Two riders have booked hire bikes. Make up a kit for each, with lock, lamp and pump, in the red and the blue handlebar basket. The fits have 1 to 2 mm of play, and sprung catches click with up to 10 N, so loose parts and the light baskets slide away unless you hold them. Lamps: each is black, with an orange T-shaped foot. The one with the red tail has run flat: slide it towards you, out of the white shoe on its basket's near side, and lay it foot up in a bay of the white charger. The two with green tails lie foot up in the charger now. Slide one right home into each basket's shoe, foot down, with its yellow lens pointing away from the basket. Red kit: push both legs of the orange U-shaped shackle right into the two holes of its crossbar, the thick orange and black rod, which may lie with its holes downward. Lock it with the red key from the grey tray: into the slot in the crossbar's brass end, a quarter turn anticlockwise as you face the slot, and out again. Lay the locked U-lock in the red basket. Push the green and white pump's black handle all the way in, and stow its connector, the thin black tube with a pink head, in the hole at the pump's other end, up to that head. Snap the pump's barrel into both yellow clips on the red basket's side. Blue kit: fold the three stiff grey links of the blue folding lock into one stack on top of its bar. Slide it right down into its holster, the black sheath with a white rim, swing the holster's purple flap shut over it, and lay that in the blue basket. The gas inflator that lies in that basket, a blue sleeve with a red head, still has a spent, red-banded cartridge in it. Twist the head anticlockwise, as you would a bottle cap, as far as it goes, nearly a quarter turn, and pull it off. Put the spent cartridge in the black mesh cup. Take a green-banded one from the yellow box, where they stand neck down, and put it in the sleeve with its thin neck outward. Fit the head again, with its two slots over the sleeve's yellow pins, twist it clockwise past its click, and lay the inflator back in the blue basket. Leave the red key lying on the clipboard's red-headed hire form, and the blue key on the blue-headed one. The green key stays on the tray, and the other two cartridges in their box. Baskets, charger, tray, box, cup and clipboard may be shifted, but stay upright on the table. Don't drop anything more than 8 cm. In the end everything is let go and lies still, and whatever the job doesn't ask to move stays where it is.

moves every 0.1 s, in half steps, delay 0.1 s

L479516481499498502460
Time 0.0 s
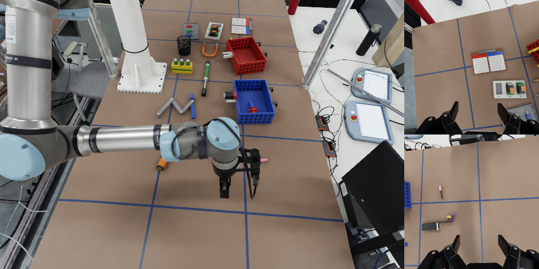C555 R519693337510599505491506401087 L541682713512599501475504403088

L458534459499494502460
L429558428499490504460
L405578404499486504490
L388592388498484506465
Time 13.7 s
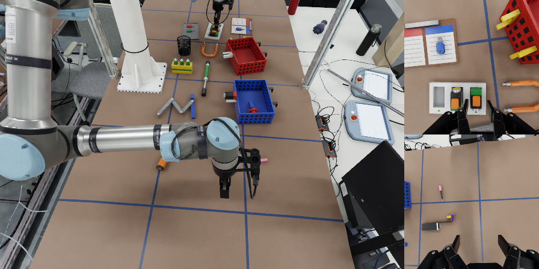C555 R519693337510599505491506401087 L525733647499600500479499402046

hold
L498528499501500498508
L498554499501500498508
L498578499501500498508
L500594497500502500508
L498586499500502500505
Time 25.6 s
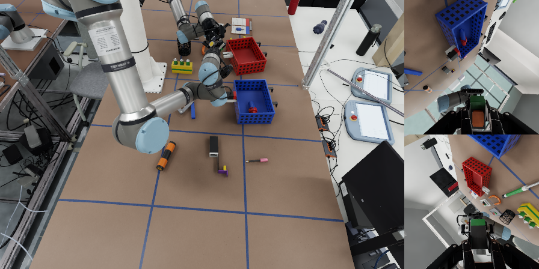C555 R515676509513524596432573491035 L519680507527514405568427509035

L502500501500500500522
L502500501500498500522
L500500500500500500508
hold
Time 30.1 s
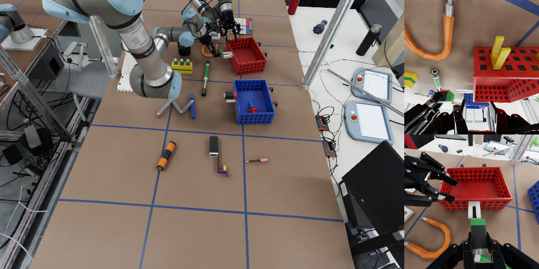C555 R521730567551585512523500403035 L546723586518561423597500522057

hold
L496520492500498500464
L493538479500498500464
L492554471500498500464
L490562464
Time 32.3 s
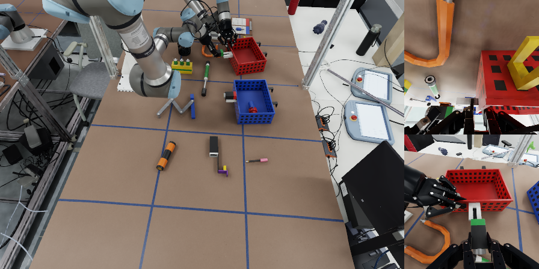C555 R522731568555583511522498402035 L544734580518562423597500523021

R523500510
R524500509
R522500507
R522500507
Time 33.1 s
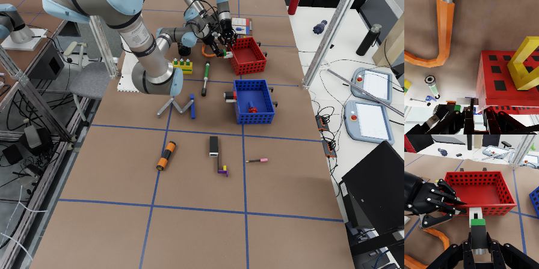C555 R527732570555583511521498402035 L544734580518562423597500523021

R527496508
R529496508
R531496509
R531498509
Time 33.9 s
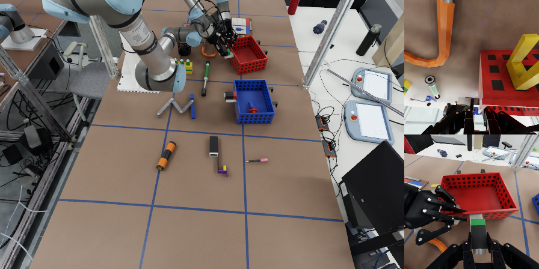C555 R534732571555583511521498402035 L544734580518562423597500523021

R528498507
R528498507
R521498506
R515498504
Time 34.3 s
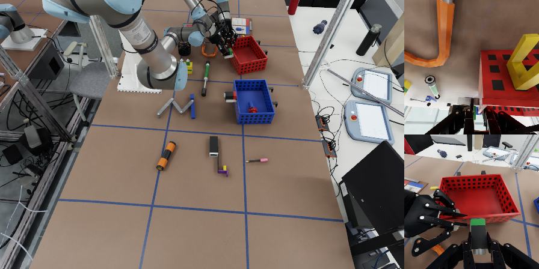C555 R537732572555583511521499402035 L544734580518562423597500523021

R510498503
R506498502
R504498501
R504498501
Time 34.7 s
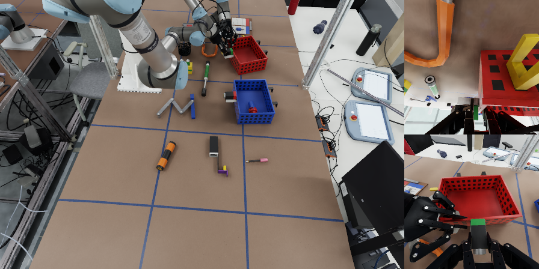C555 R537732572555583511521499402035 L544734580518562423597500523021

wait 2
R500500500500500500519
R498502499500500500519
R498502499500500500519
R498502499500500500519
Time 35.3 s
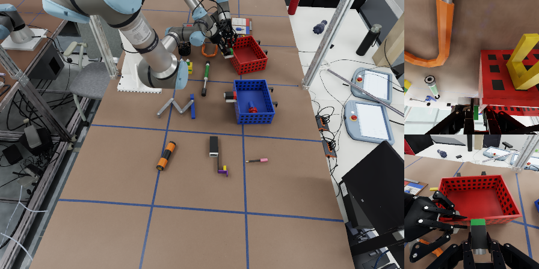C555 R537732572555583511521499402036 L544734580518562423597500523021

R482474496500500500517 L503472515
R465448493 L509444530
R452428464 L512420504505504497500
R444418435500502500500 L513404474508506493500
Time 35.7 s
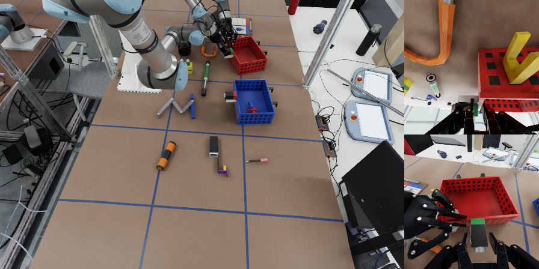C555 R534727571555583511521499402054 L545729581518562423597500523021

R454434387499506502500 L509410415514512488500
R467452346500508503500 L506418364517514485500
R478470316500510503500 L501438325518516484500
R487480295500512503500 L498454299518516484500
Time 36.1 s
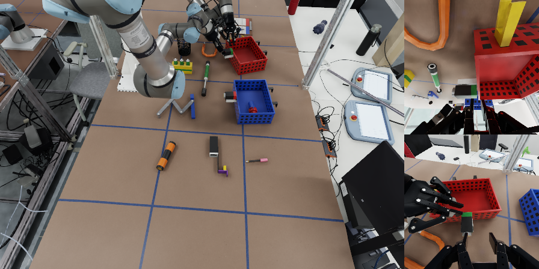C555 R530721558555583509519499402053 L546719571517565426598494518021

R492486285500512503500 L492480285517514485500
R493488280500512503500 L490498278513512487500
R495490279500512503500 L487512275512510489500
R495490279500512503500 L487522275510508490500
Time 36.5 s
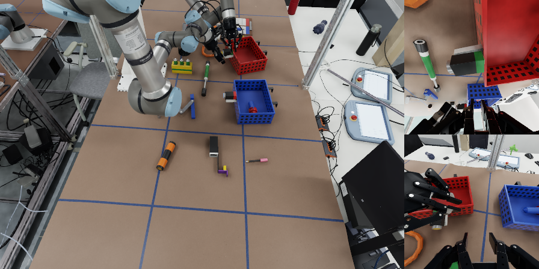C555 R529720532554584507514499401053 L546717545517568429598487512021

R495490279502512501500 L487528275510508490500
R495490279502512501500 L487530275510508490500
R493488280502512501500 L487530275511508493500
R495488281502512501500 L487530275511508493500
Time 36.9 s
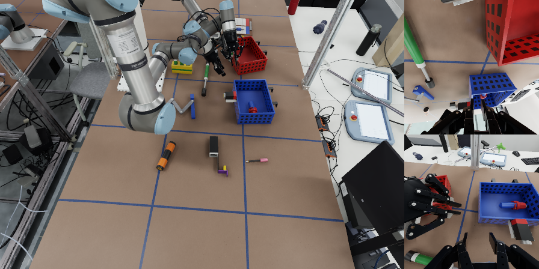C555 R528719505554584504509499400053 L544720518518570431598483508021

R495488304500512503500 L487528298511506493500
R496490328500510503500 L488524319508506493500
R497492378502508501500 L491518373507504495500
R498494422 L494512418
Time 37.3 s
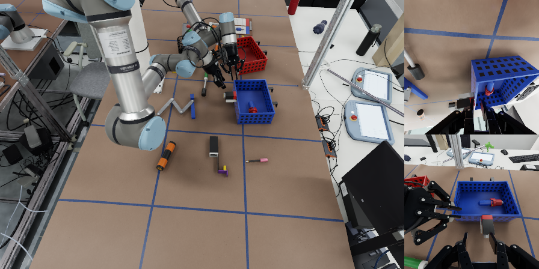C555 R528719482553585502505499400053 L543723494518572433598480504021

R500496459 L495508455
R501496480 L496506479
R501496493 L497506490
L498504496
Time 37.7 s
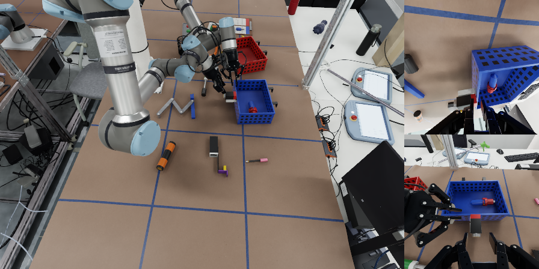C555 R528718476553585502503500400053 L543724489518573434598479504021

hold
hold
hold
hold
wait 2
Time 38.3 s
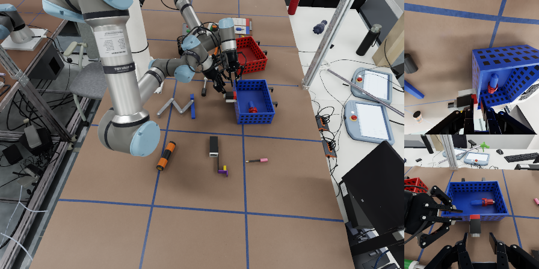C555 R528718477553585502503500400053 L543724488518573434598479504021

hold
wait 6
L509516489
L516534480
L521550473
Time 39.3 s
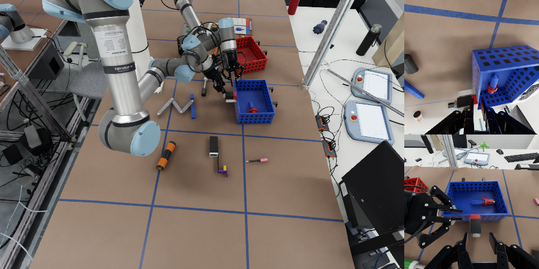C555 R528718477553585502503500400053 L544726488518573434598479504021

L524560470
L520556472
L514550476
L507536482
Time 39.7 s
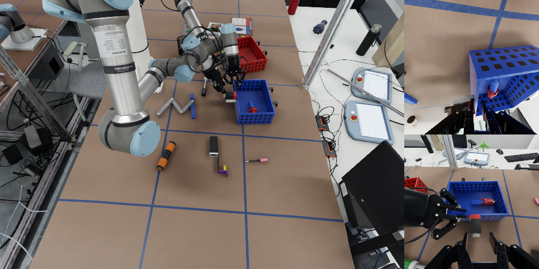C555 R528718477553585502503500400053 L547731485518573434598479504021

L502522488
L499514492
L497508495
L497504495
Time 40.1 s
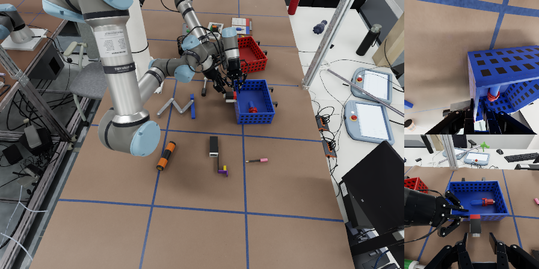C555 R528718477553585502503500400053 L547734484518573434598479504021

L495502496
L495502496
L495500496
hold
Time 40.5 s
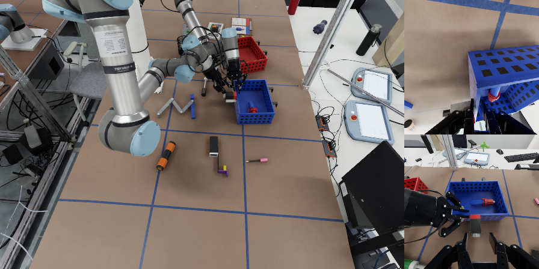C555 R528718477553585502503500400053 L547734484518573434598479504021

hold
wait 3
R512524504
R522548507
R535568507
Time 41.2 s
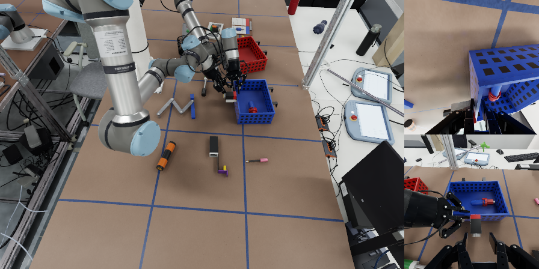C555 R529720477553585502503500400053 L547734483518573434598479504021

R543580506
R542574502
R537564501
R526546500
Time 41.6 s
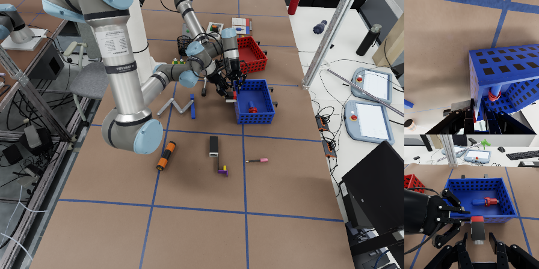C555 R533728478553585502503500400053 L547734483518573434598479504021

R517528498
R510516497
R506508499
R504506498
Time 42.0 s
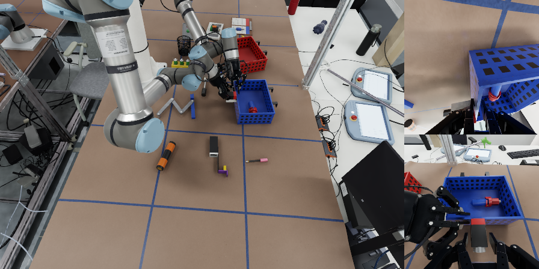C555 R535731478553585502503500400053 L547734484518573434598479504021

R501504498
hold
hold
hold
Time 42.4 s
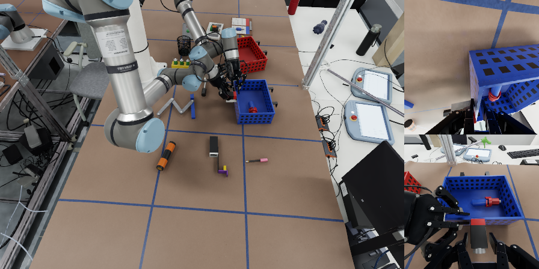C555 R535731478553585502503500400053 L547734484518573434598479504021

hold
R500500500499500502460
R500500500499500502460
R500500500499500502460
hold
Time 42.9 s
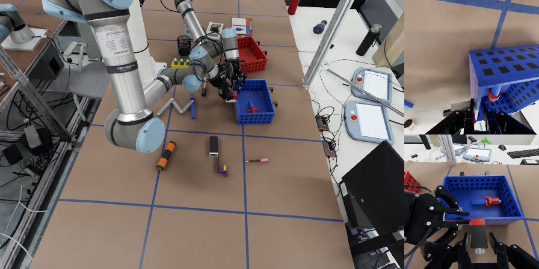C555 R535732478553585501503500400042 L547734484518573434598479504021

R500498500500500500460
R500498500500500500464
R497498500500500500464
R492498501500500500464
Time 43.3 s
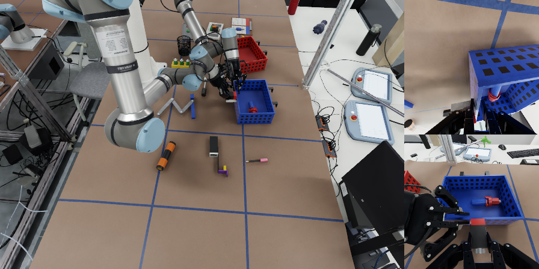C555 R535732478552585501503499400035 L547734484518573434598479504021

R489496501
R484498500
R479498501
R476500501
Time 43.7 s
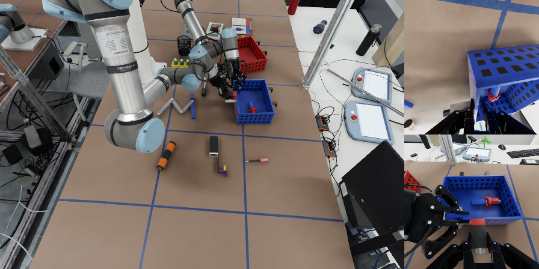C555 R534731478552585501503499400035 L547734484518573434598479504021

R473500502
R470500502
R469500501
R469500501
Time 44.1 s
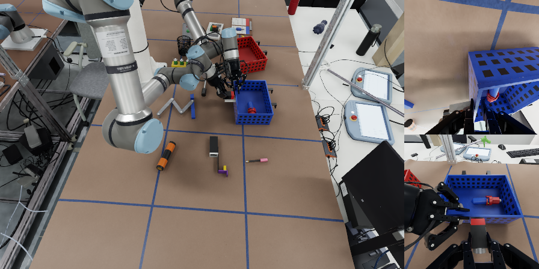C555 R530731478552585501503499400035 L547734484518573434598479503021

R469500501
R469500501
R470500499
R470500499
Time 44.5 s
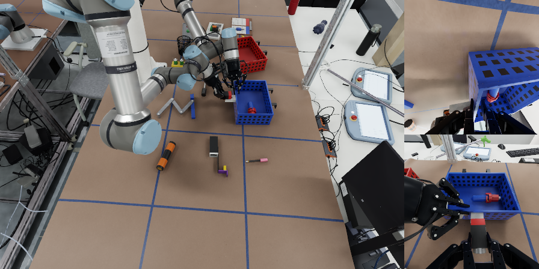C555 R527731478552585501503499400035 L547734484518573434598479504021

R470498499
R470496499
R476496501
R483496502
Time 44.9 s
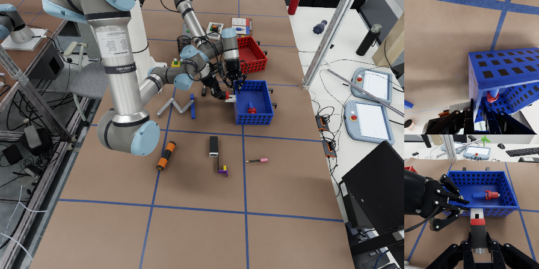C555 R524730477552585501503499400035 L547734484518573434598479504021

R490498503
R494500501
hold
hold
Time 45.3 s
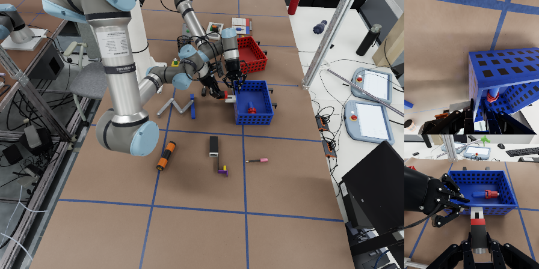C555 R523730478552585501503499400035 L547734484518573434598479504021

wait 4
R490478503 L488472511
R479458504503500500490 L479442524
R475440534518502509490 L466418555495502493500
R475426564535504517490 L458402584493504487500
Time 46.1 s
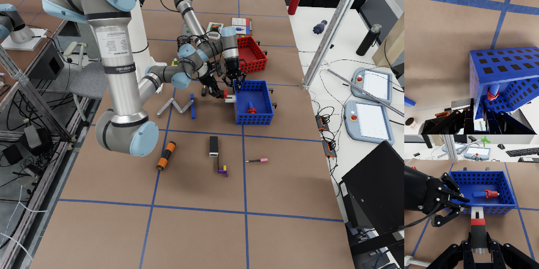C555 R521727478552585502503501400035 L545730485518573434598479503021

R479420606558508530490 L451396622486508476500
R487412638574510539490 L449396654482510465500
R491406662586512546490 L446398677477512459500
R493404676593512551490 L443400690475514454500
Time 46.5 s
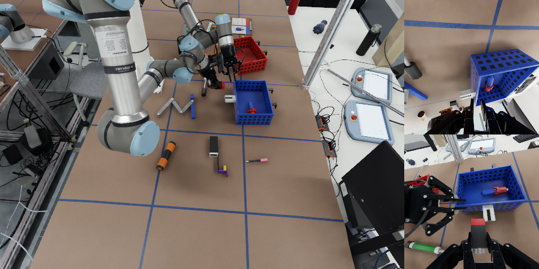C555 R519718492542588522498525403035 L540718500523566429595469502021

R493402679594512552490 L438402694472516452500
R494400681596512553490 L437402698473516450500
R494398681596512553490 L437402698471516449500
R495398680597512554490 L437402698471516449500
